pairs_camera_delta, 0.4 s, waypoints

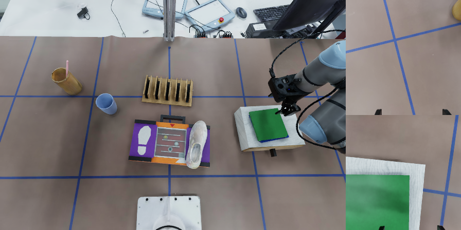R 425 -45 723, -2 35 94, -16 -92 34, 77. L -815 -19 610, 2 28 96, 97 23 -8, 88. Camera 820, 2 -35 -94

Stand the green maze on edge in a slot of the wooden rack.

R: position x=-10 y=-4 z=+25 rotation rx=+0.0 ry=+0.3 rz=+0.0 grip=-53
